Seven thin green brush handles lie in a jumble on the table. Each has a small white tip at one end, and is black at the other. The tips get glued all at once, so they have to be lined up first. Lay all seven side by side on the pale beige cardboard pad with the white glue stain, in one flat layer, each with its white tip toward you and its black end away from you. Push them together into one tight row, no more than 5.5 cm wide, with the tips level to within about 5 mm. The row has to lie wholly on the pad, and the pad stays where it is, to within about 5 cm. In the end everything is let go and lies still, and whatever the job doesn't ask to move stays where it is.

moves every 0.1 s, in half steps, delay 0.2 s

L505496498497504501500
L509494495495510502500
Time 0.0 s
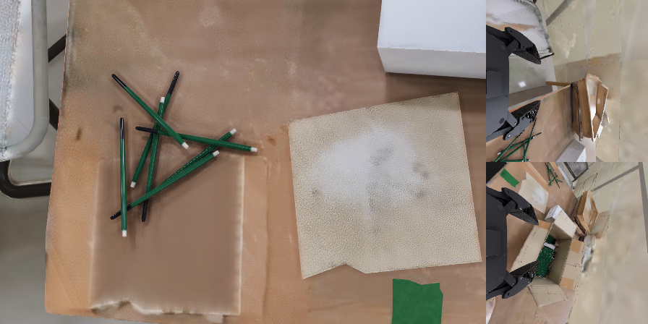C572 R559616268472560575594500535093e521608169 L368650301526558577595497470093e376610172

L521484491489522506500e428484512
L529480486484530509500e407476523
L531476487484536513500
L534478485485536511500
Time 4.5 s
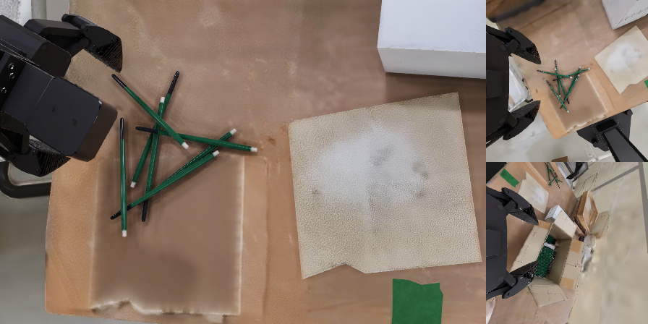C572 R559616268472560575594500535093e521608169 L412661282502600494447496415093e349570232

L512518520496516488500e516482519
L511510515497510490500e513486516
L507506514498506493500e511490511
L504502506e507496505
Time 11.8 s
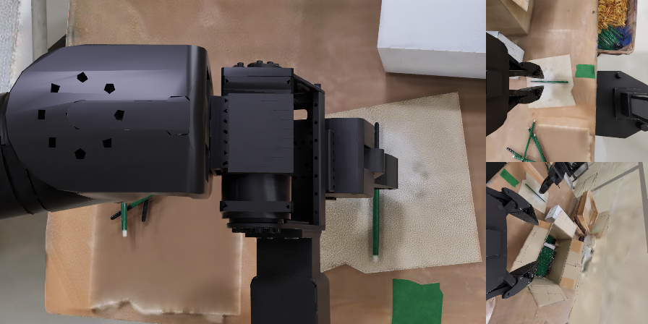C572 R559616268472560575594500535093e521608169 L477666264511599498401511502018e390572243

L302500522478482506500e367526460
L283496521482480508500e365516451
L288490515487484510500e378506445
L320488508493488508500e403500451
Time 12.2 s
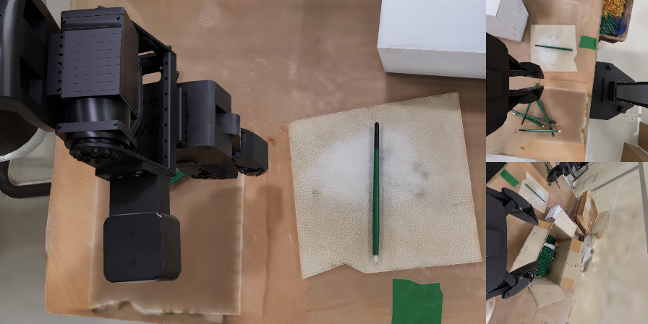C572 R559616268472560575594500535093e521608169 L449666266508599485400507493018e373576239

L386490504496492505500e440496466
L452494500e475498486
L494498500
hold
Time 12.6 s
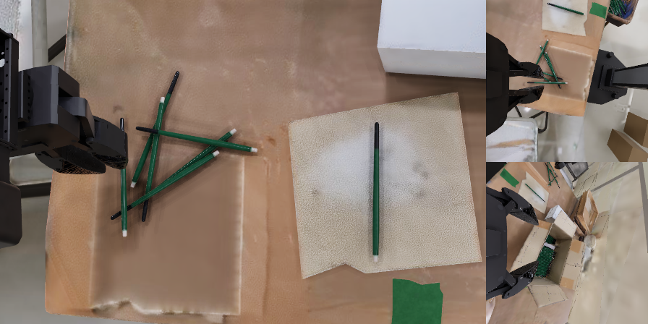C572 R559616268472560575594500535093e521608169 L412664269503598479401500484018e353577230

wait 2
L502520494
L503540493
L503542488
L502532490
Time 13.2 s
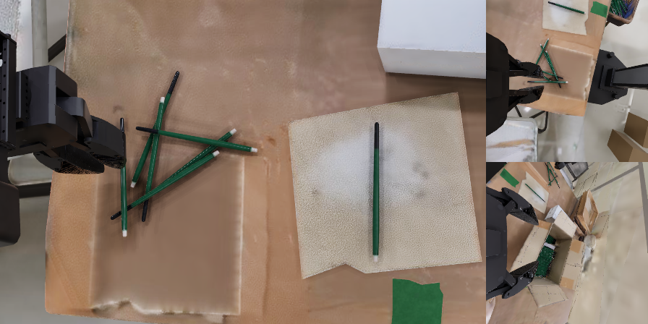C572 R559616268472560575594500535093e521608169 L412666269504598480401500484018e353577230

L502518494500502500495
L502512494500502500495
L501508496500500500484
L501506496500500500486
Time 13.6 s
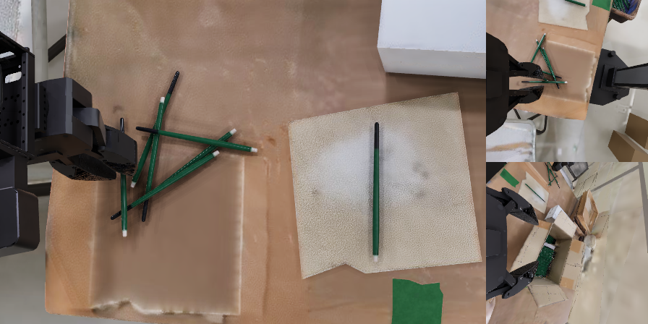C572 R559616268472560575594500535093e521608169 L412671268504598480401500484016e354579229

L501496498500500500492
L501490498500500500495
L499462497500500500495
L499436502500500500495
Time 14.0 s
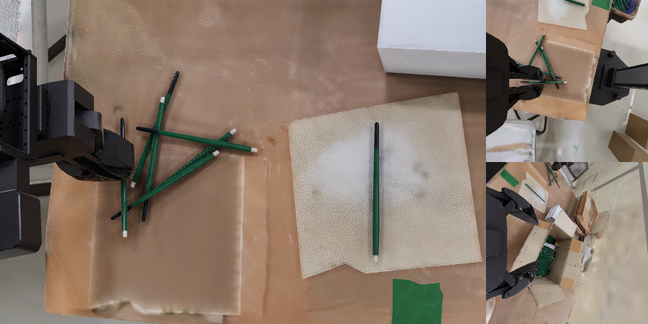C572 R559616268472560575594500535093e521608169 L412671267504598479401500484006e354579229

L502454507
L502484507
hold
hold
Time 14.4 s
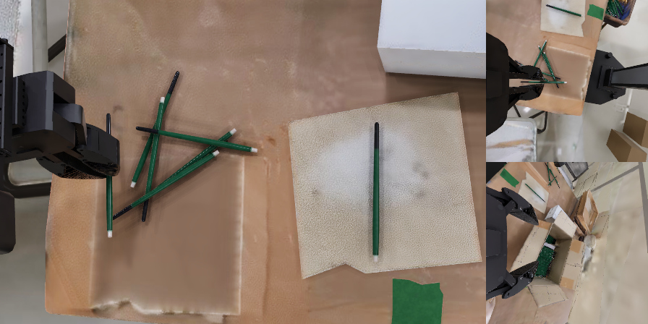C572 R559616268472560575594500535093e521608169 L413663267504598479401501484006e351577229

L509500499502502501495
L518500498504504500495
L547500495506506500495
L570502491507508498495
L556500488505508498495
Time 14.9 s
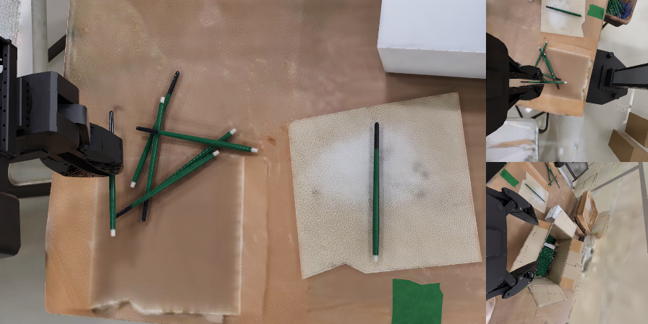C572 R559616268472560575594500535093e521608169 L415663268503598482401500485006e352577229

L551502490503504499495
L561502492504504500495
L574502488505506498495
L574502488505508498495
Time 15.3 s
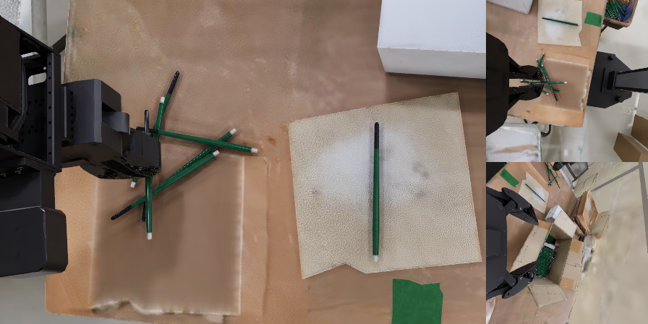C572 R559616268472560575594500535093e521608169 L426663267503599485401501488006e357579231

L575502491505506498495
L573500490504506500495
L570500491504506500495e546500518
L574502493505506498495e549498517
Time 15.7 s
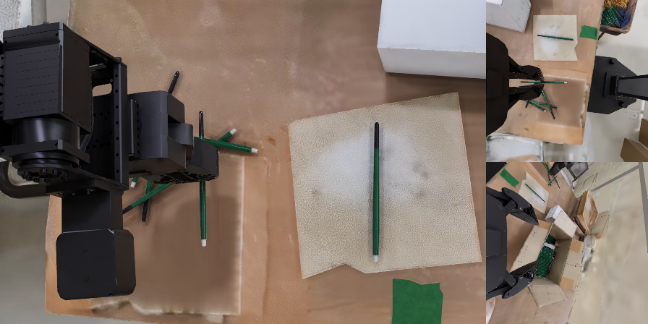C572 R559616268472560575594500535093e521608169 L440663265504599489400503492006e366582233

L569500495507506498495
L570502491507506498495
L575504491505506498495
L572504492505506498495
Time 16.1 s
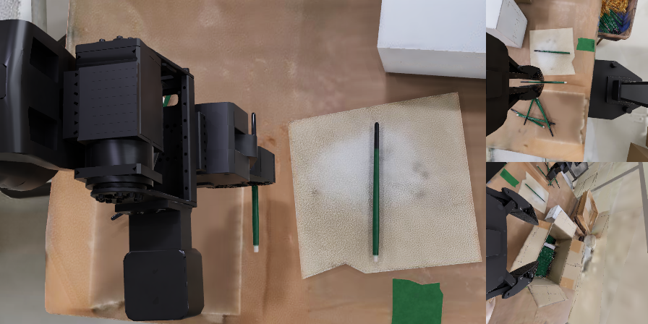C572 R559616268472560575594500535093e521608169 L454663264504600493400504496006e375583235

L569512495507506498495
L571520494507508498495
L550516492504506500495
L532520495
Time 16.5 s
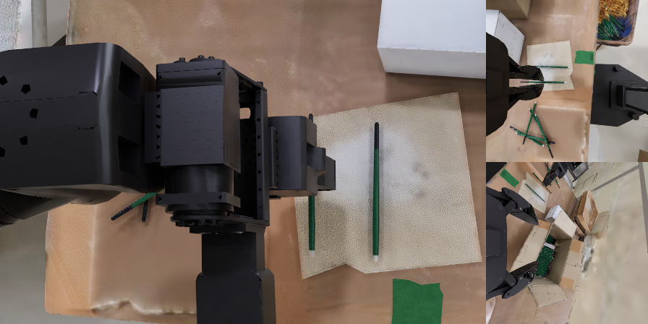C572 R559616268472560575594500535093e521608169 L467665263505600497400505500006e385584236

L524532499504504500495e527494502
L520534497e525494503
L513528499
L510520502
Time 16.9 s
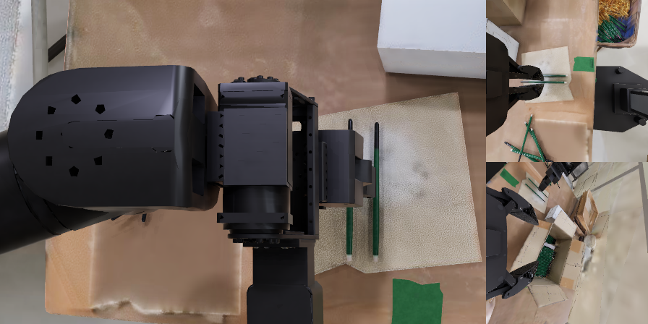C572 R559616268472560575594500535093e521608169 L474670262506600499400506503006e393584236

L513516499
L510508497500500500514
L503502497500500500505
L501494498
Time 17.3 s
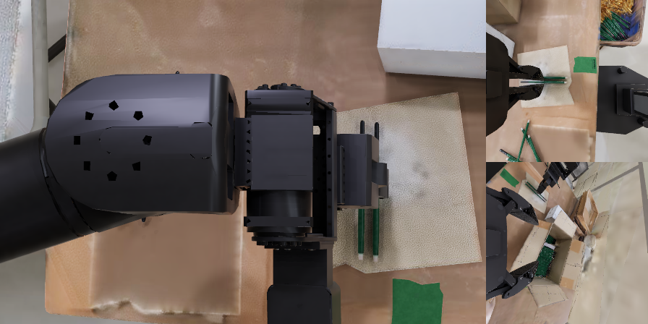C572 R559616268472560575594500535093e521608169 L476673263506600500400506503007e396583236

L501486498
L494464500498500499507
L486446503500500500507
L491462507501500498506
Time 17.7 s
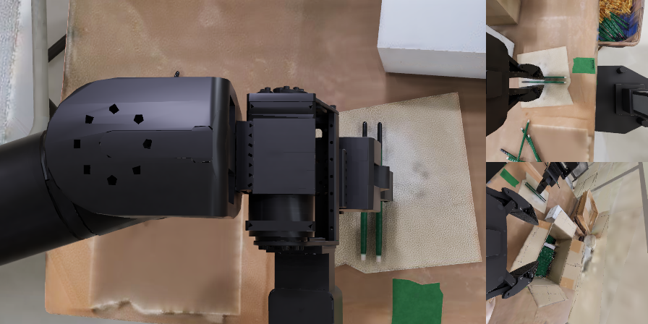C572 R559616268472560575594500535093e521608169 L476672262505600500400505503012e395583236

L499486502
hold
hold
hold
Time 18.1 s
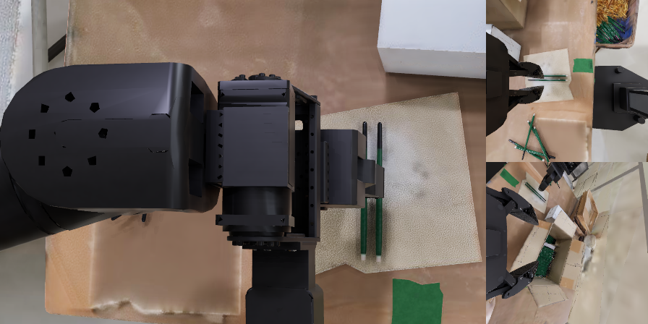C572 R559616268472560575594500535093e521608169 L475666262506600500400506503018e392582237

L501498503500498500500e500500500
L500498506502494501500e498500499
L496500511502486501500e496500500
L491502516502480501500e491500501
L483504521501476503500e489500500
L479502526501472503500e487500499
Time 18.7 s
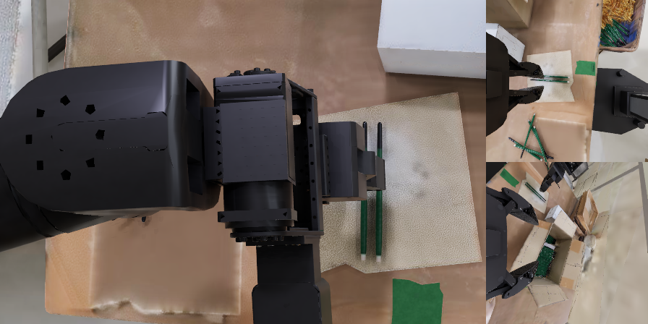C572 R559616268472560575594500535093e521608169 L475666264506600501400506496018e391582237

L474502528503466503500e485500500
L469502529503462503500e483500500
L466504525503460503500e483500500
L459504527503458503500e481500499
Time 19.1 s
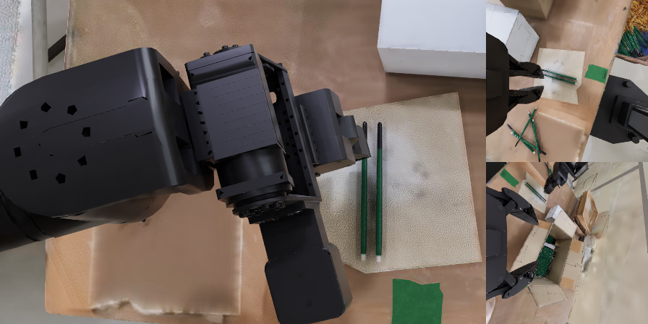C572 R559616268472560575594500535093e521608169 L471666270505600503404505474018e389582237

L452502524500456504500e481500499
L446502522500454504500e481500499
L444504516502454505500e481500499
L442504511500454504500e481500499
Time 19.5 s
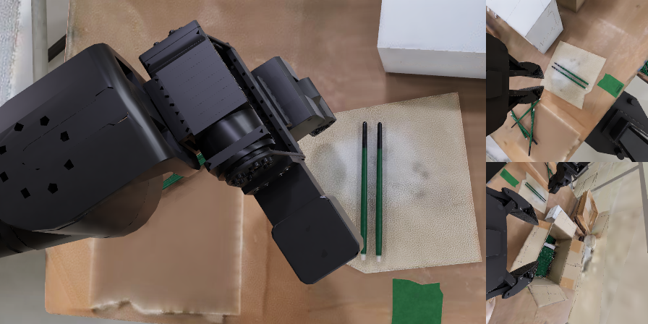C572 R559616268472560575594500535093e521608169 L462666276501600506417504445018e385582237

L439502506500456504500e481500499
L438502505500456506500e481500499
L441502498500458506500e486500499
L444502495500460504500e484500498
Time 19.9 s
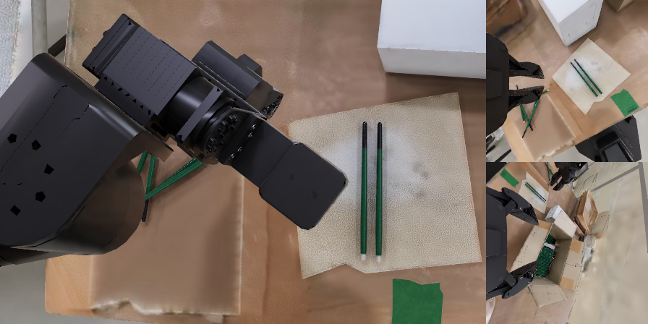C572 R559616268472560575594500535093e521608169 L451666278496600506440503420018e381582237

L448502490499466504500e484498498
L452502490499470504500e486498499
L459500490499472504500e490500498
L467500491499478504500e492500499
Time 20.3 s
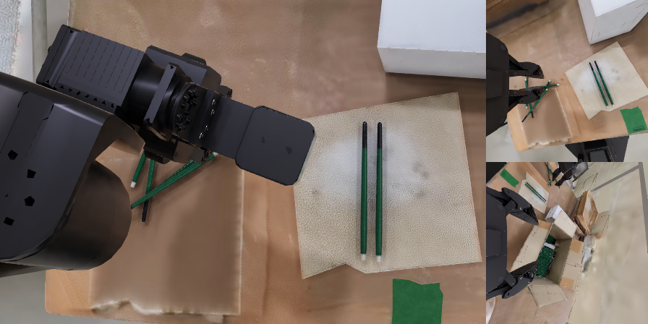C572 R559616268472560575594500535093e521608169 L440666278492600504464501407018e378582236

L475500492499484502500e494500500
L486502492499492502500e496500499
L493502495e500500500
L497502497
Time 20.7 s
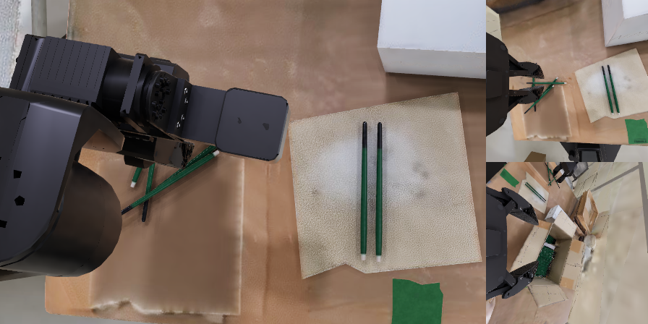C572 R559616268472560575594500535093e521608169 L434666277490599502478500403018e377582236

hold
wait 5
L497516501
L497532501
L497534497
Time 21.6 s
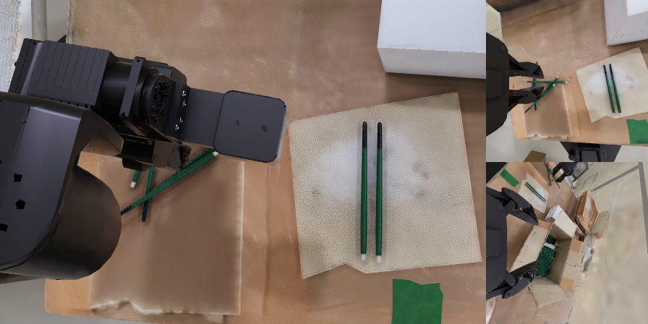C572 R559616268472560575594500535093e521608169 L433667276489599503478500402018e376583236

L501526496
L503516499500500500494
L504510500500500500494
L506506500500500500483
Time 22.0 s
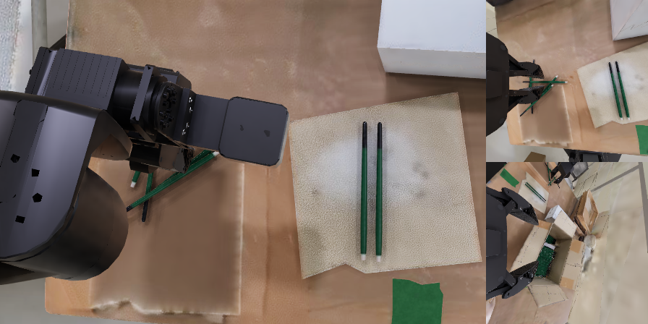C572 R559616268472560575594500535093e521608169 L432672276489599502478500402018e377585234

L504504500500500500486
L504496500501500498492
L503488499
L503466499
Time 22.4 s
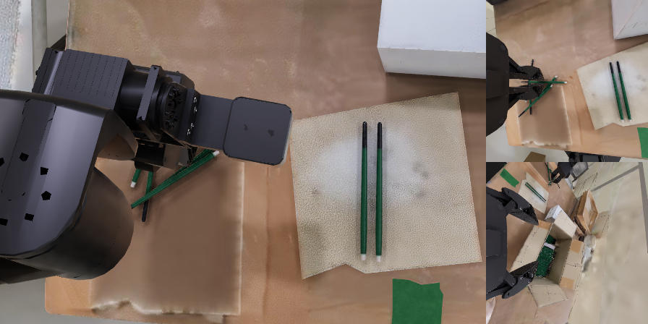C572 R559616268472560575594500535093e521608169 L432673276489599502478500402005e378585234

L501446503
L502462505
L500488504
hold
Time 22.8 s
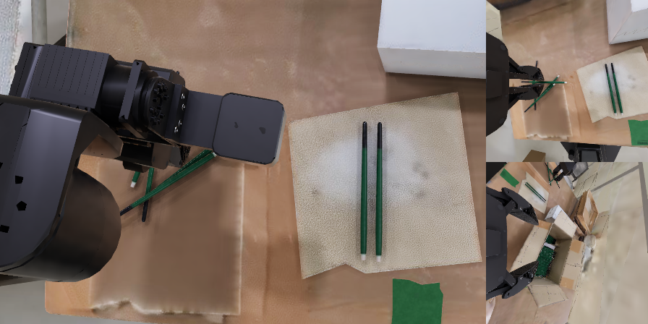C572 R559616268472560575594500535093e521608169 L433666276489599502479500402005e376583236

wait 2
L500500500500508500496
L503500499498516499496
L504500500499528497496
L506498500499534497496
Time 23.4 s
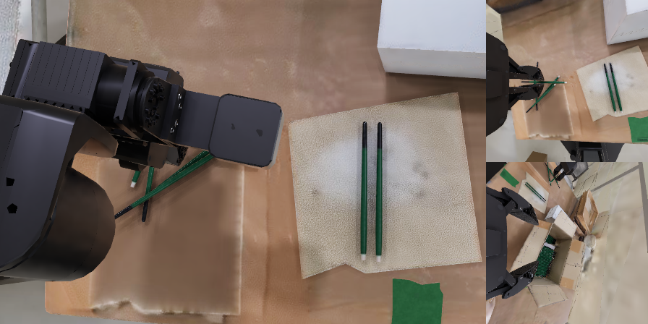C572 R559616268472560575594500535093e521608169 L433666276489599503477500403005e375582236

L507500498499536497496
L511498500499538497496
L512498496499538497496
L517498496499538497496
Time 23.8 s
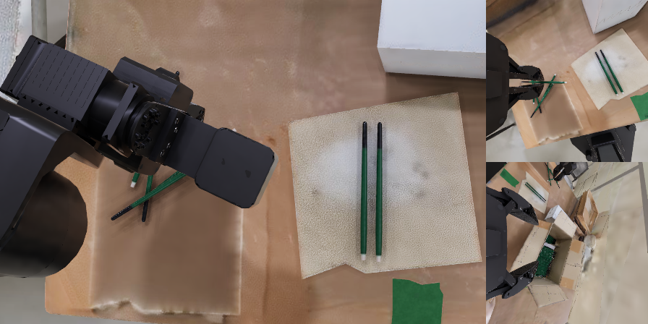C572 R559616268472560575594500535093e521608169 L435666275492600504452500412005e371580236

L527498491499538497496
L537498489499538497496
L549500485499538497496
L560498483499538497496
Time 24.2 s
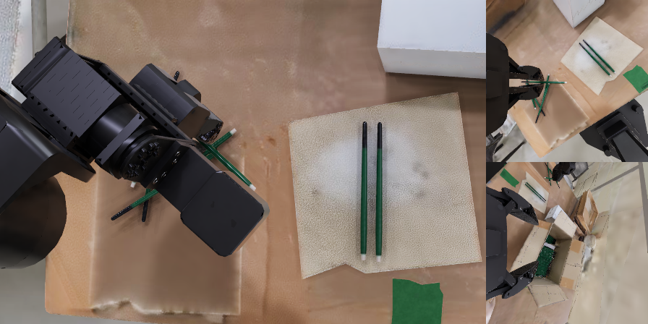C572 R559616268472560575594500535093e521608169 L439666274495600504430500429005e369577238

L566498481497538497496
L566498481496538499496
L563498482498538499496
L564498480499538497496
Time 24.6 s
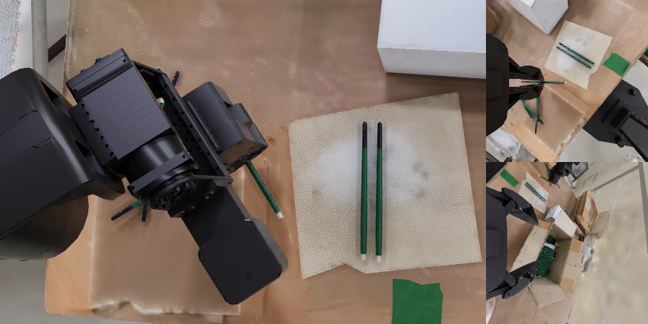C572 R559616268472560575594500535093e521608169 L450666270498600503413500450005e374575240

L564500480498538499496
L563502482498538499496
L560506485496538499496
L551512486496538499496
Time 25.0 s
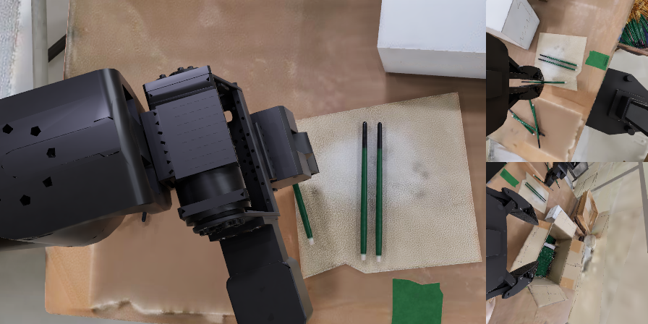C572 R559616268472560575594500535093e521608169 L462666265499600502403500476005e383574243

L535516492498530499496
L522520494499522502496
L513524499499510502496
L515524500
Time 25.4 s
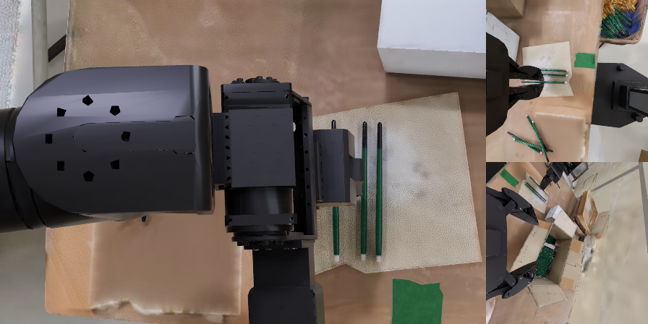C572 R559616268472560575594500535093e521608169 L471669262500600500400500500005e393572244

L513520499e516520487
L514516497e514520486
L512506496499500497514
L510498497501500498506
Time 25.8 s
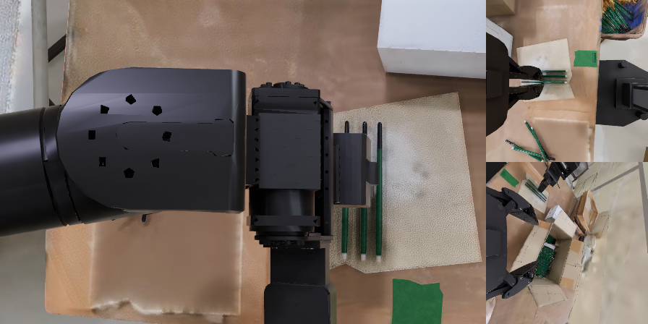C572 R559616268472560575594500535093e521608169 L472673263499600500400499503005e397573243

L507488498
L504482500
L495462502499500497507
L486446503499500497507
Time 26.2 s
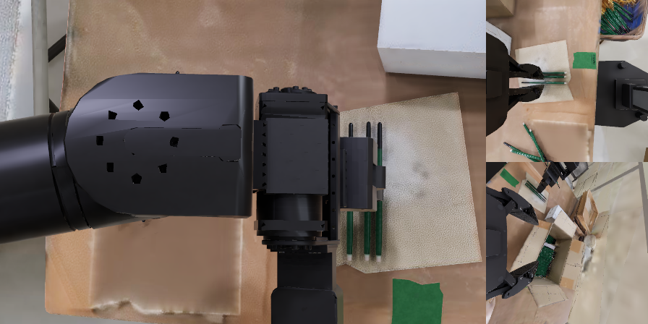C572 R559616268472560575594500535093e521608169 L474673262499600500400499503012e397575242

L491460505501500498506e474496505
L501482503e493504497
L505498498
L503498499
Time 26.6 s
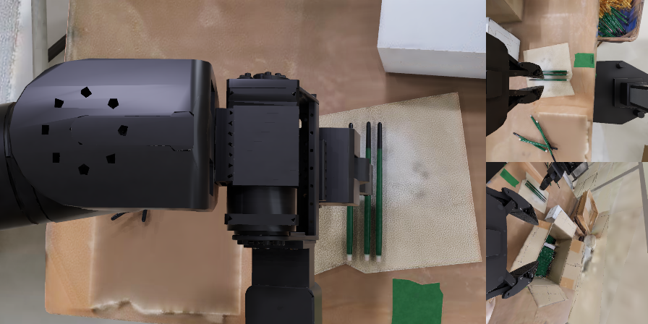C572 R559616268472560575594500535093e521608169 L471666263500600501400500503017e393573243

hold
hold
hold
hold
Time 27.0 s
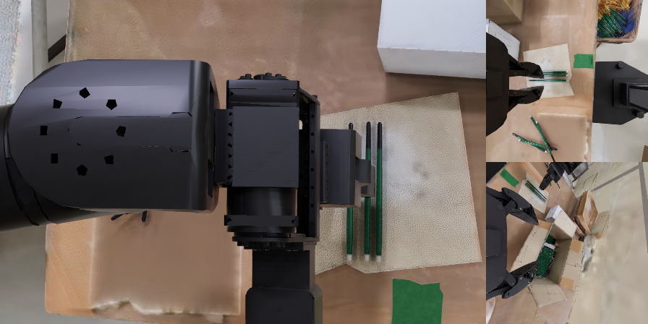C572 R559616268472560575594500535093e521608169 L472666263500600500400500503018e393573243

hold
L500500504502502501500e499498502
L500500515508510497500e497488507
L502498529517522494500e490474515
L493498538523532492500e483460521
L484498539524542493500e477448525
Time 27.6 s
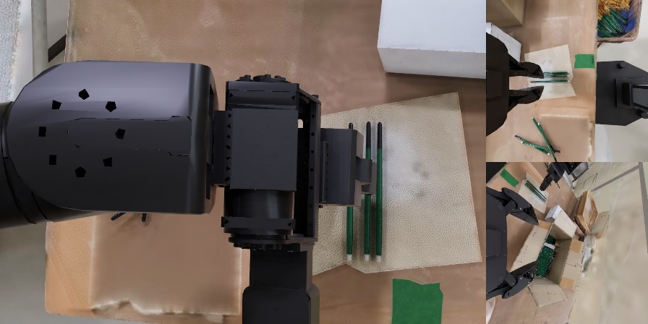C572 R559616268472560575594500535093e521608169 L473666264503600504400502508018e392572244

L468500537524548494500e474438526
L454502525520554499500e471432525
L430508513514556503500e470426522
L409510502506556507500e467422519
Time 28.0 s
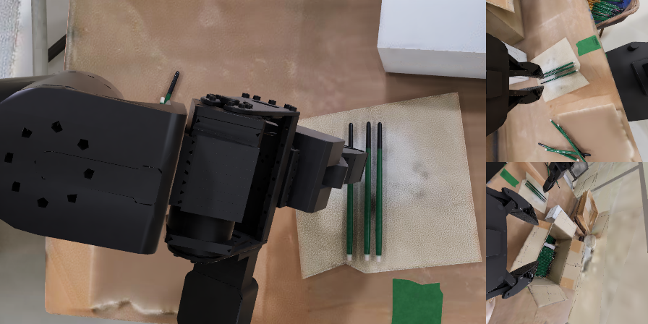C572 R559616268472560575594500535093e521608169 L470665271513598518408505539018e388562248

L382512494500552511500e464420514
L368508486494544515500e464422509
L360504479491538518500e468428505
L364500478489530517500e470436501
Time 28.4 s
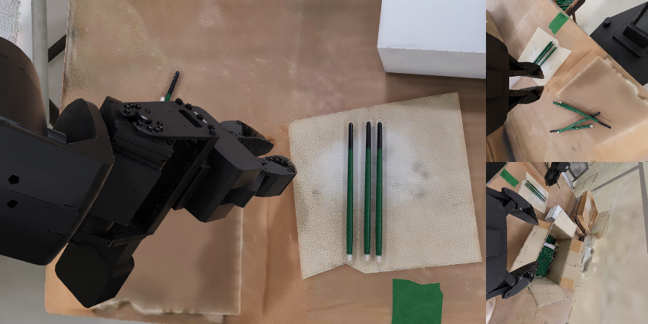C572 R559616268472560575594500535093e521608169 L453667270517598514430502571018e381547252

L375496478487522516500e475448499
L402494482488514515500e482460497
L439494491494508509500e490476498
L474496496e494488498
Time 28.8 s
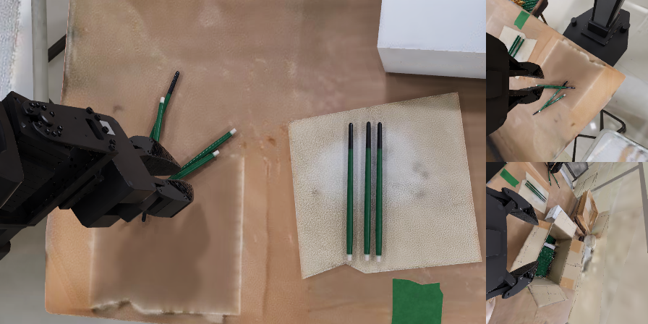C572 R559616268472560575594500535093e521608169 L429667265508600503445502584018e376536252

L492498499
hold
hold
hold
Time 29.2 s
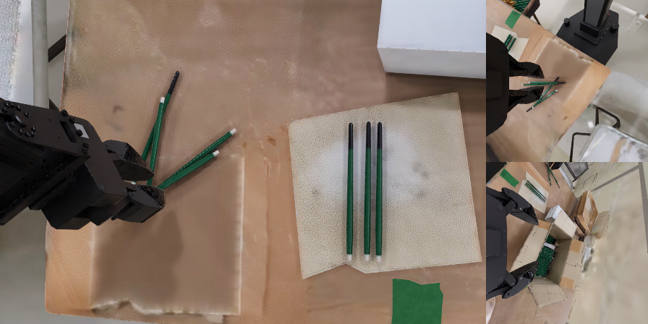C572 R559616268472560575594500535093e521608169 L424666264506600501448502585018e375533252

L499516502498500506500
L501532503494500510500
L503534497494500509500
L501528498e503536499
L497520497500500500494e486532497
L503512497499498497494
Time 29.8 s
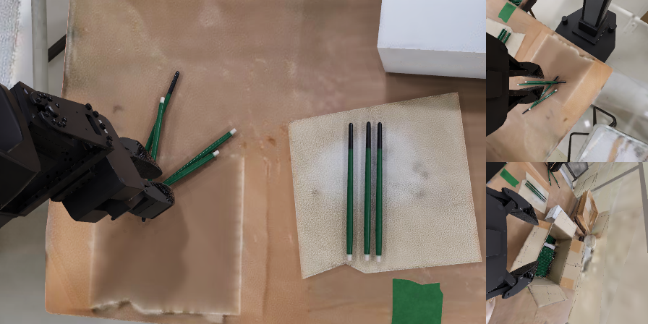C572 R559616268472560575594500535093e521608169 L424671265501600499448501585018e380537253

L503504499500500500483
L502502501500500500486
L503494499500500500492e488510497
L503488499e484508498
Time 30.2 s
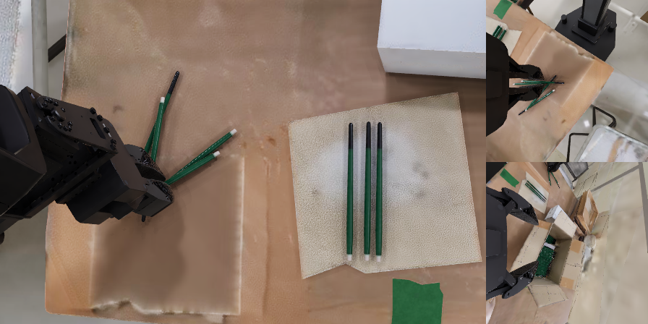C572 R559616268472560575594500535093e521608169 L423673264501600499447502585007e378540252

L504466500
L504448500
L505462504
L503486503
